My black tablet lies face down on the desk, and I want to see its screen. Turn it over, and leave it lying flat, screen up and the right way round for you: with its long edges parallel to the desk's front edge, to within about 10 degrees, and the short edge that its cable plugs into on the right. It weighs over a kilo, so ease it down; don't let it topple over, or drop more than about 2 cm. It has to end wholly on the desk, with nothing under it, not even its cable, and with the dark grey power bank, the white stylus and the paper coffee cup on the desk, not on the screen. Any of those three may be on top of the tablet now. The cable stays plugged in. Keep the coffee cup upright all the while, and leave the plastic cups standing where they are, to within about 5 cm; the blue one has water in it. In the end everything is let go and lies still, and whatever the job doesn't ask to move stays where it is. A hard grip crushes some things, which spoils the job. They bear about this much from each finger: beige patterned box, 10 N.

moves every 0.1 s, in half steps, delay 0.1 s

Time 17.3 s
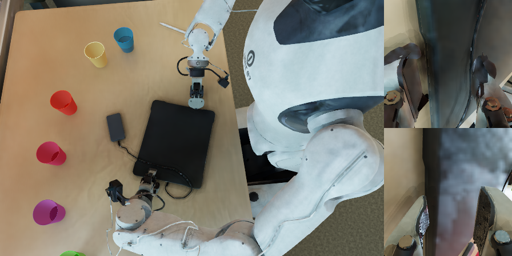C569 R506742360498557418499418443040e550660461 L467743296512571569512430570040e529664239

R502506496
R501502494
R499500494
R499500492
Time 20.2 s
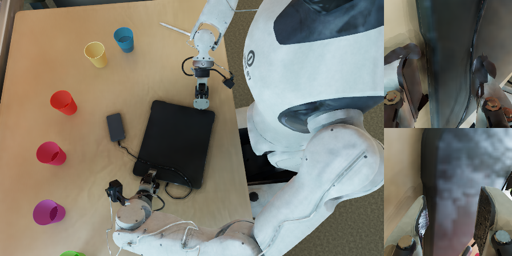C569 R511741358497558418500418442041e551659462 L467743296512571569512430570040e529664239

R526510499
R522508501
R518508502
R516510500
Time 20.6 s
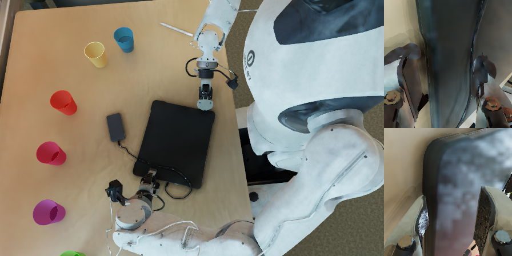C569 R514741358498558418500418442041e552658463 L467743296512571569512430570040e529664239

R516510498e492496501
R514508498e490496501
R508506499
R502504498
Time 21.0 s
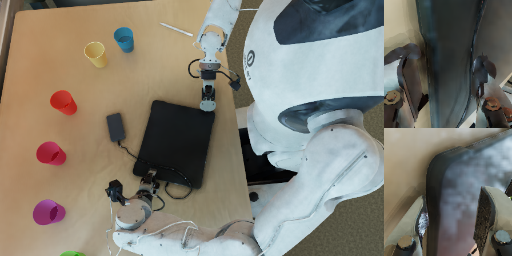C569 R516742357498558418499418442041e551658463 L467743296512571569512430570040e529664239

R502504498
R502504500
R502504502
R502506502
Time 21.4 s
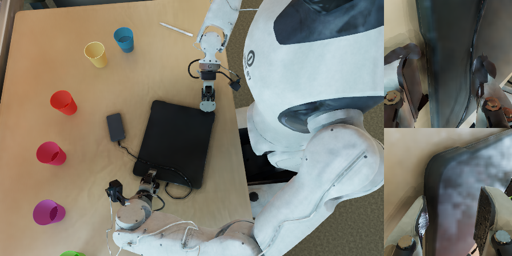C569 R516742357498558418499418442041e551658463 L467743296512571569512430570040e529664239

R504506502
R502504502
R500502502
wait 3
R500504498
R500504498
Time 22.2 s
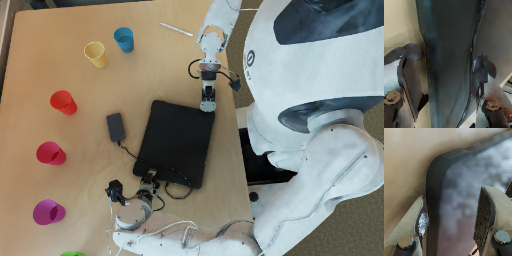C569 R517743357498558419499419442041e551658463 L467743296512571569512430570040e529664239

hold
hold
R500510484
R500512480
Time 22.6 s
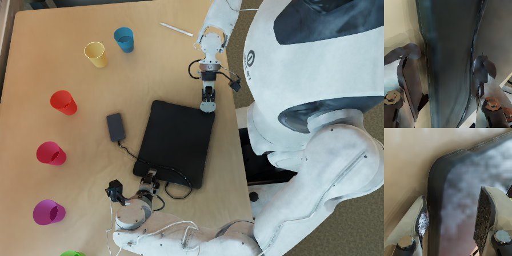C569 R517743356498558419500419442040e551658462 L467743296512571569512430570040e529664239

R500512484e497518490
R501510490502500498500e495512493
R499508488496500498500e495512493
R502500486490500499500
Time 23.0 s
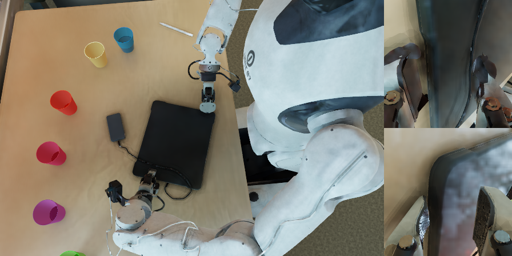C569 R516743356499558419500419442039e550659462 L467743295512571569512430570041e529664239

R500496496486500500500 L504500504
R502488500480500500500 L504500504
R502484502476502499500 L504500504
R500484498474502499500 L504500504
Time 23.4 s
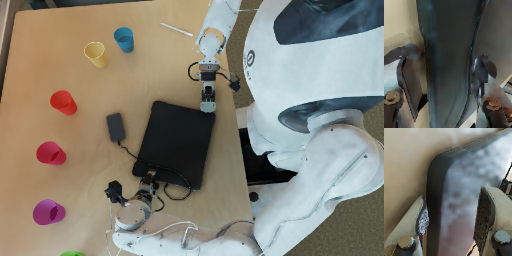C569 R517742355499549413500413451041e550660461 L467743295512571569512430570041e529664239

R498488498480500500500 L504502504
R498490496484500500500 L504502504
R497492492488500501500 L504500504
R497494488490502501500 L502500504
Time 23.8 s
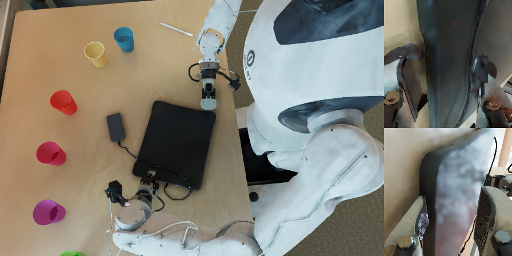C569 R517741356499537407500407463041e551661461 L467743295512571569512430570041e529664239

R498494486494502499500 L502500504
R498494486 L504500504
R495492487 L504500504
R497490490 L504500504
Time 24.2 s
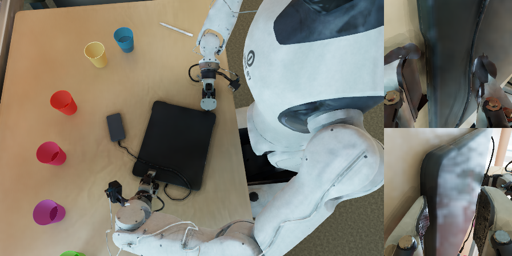C569 R517741356499536407500407464040e551662460 L467743295512571569512430570041e529664239

R498486498 L504500504
R500486500 L504500504
R500500500500500500500 L504500504
R500500500 L502500502
L502502502
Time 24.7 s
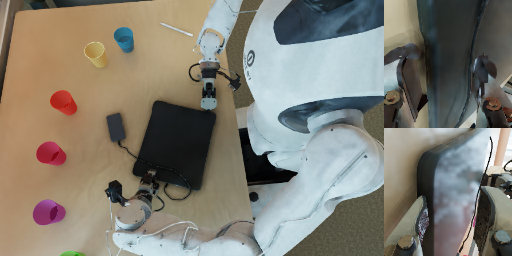C569 R517740356499535406499406465041e551662461 L467743295512571569512430570041e529664239

R500496500
hold
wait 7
R498504502514500502500
R498510504530500501500
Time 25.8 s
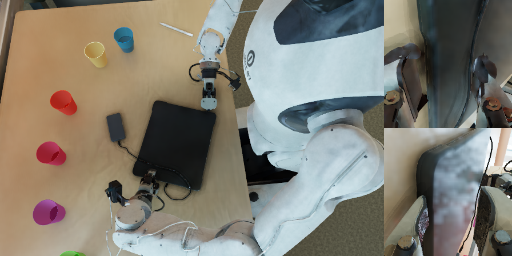C569 R517741356499538407499407462041e551661461 L467743296512571569512430570041e529664239

R498508498534500502500
R497506492532500502500
R497500492516498500500
R498496496
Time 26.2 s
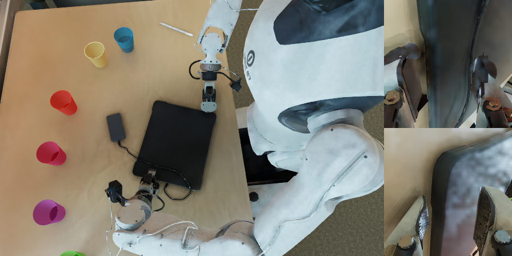C569 R517743356498557418499418443040e550658462 L467743296512571569512430570041e529664239

hold
hold
hold
R500502496500504500500
R501504494500508500500
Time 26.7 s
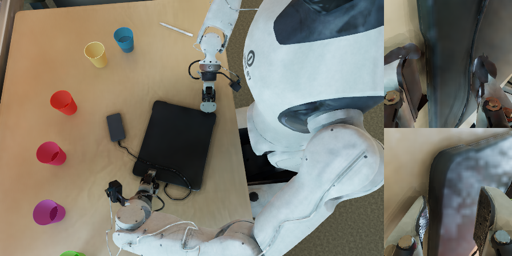C569 R517743356498558418499418442040e550658462 L467743296512571569512430570041e529664239

R503502490
R503502490
R501498492
R501494494
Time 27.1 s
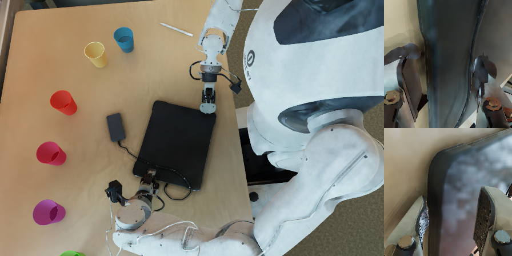C569 R516743355496558419497419442040e551659462 L467743296512571569512430570041e529664239

R501484494492500501500
R499476494484500502500
R497474494474500501500
R495472495468500502500
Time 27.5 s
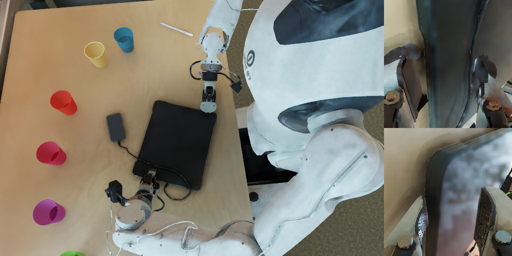C569 R517741355496552415498415448042e551659462 L467743296512571569512430570041e529664239

R491474495465502504500
R489474493463502504500
R489482493478502501500
R487490490492502501500
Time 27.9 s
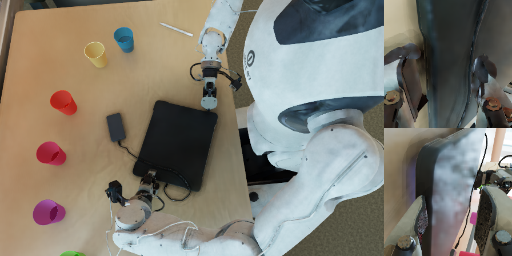C569 R517738355496533406498406467042e552660461 L467743295512571569512430570041e529664239

R489488491
R489486491
R489486491
R489486491
R489486491
R489486491
R489486491
R489486491
R489486491
R489486491
R489492491502502502500
R491498491508504503500
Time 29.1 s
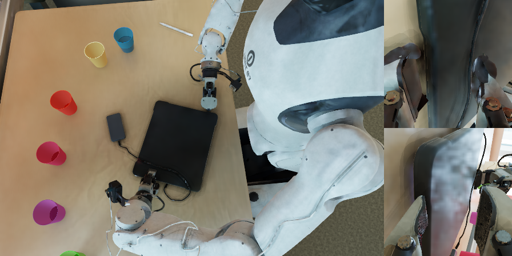C569 R517738355496533406498405467042e552661461 L467743295512571569512430570041e529664239

R491498491510504503500
R493500493510502501500
R493500495512502501500
R495502495514504502500
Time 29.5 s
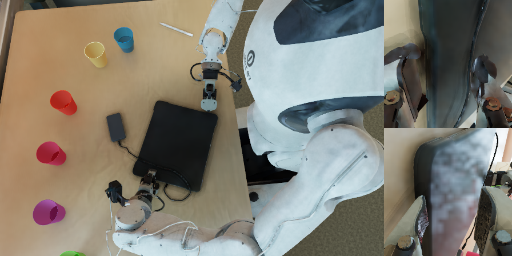C569 R517740355495541409497409459041e552660462 L467743295512571569512430570041e529664239

R496506496516504502500
R498508498516502502500 Le495490493
R504502500514500500500 L507472493492502501507e506474466
R505500505514500500500 L514446480483504504507
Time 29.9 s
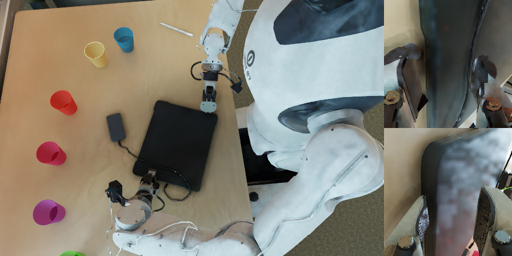C569 R517741355493551415496414449041e552659462 L468742296512572569511430571042e529662238

R505500505510500499500 L509450479487504507505
R507498507 L526470481487504505510
R507498509504500500500 L552478484485506504509
R509500509 L554482486488506503506
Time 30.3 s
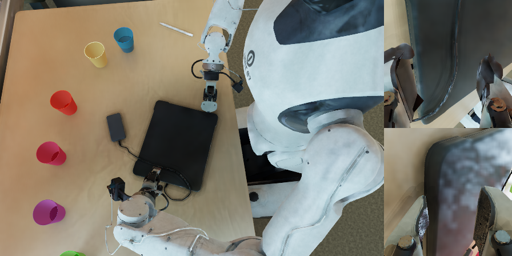C569 R517741356493557418496418444041e551657463 L473734293513578561516437576053e533657229

R509498505 L556496486490504503500
R507500505 L554506486492502503500
R505500505 L552510484492500501500
R506500503 L532508488494498501500
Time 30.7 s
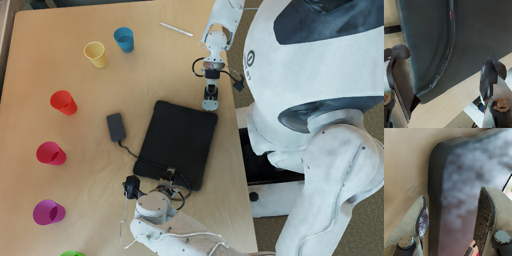C569 R518741357493557418496418443041e551655464 L485733292514582556519442579056e541654223

R506500503e492492503 L521514490
R506500501e490494501 L515518490496498502500
L513520489
L507514491
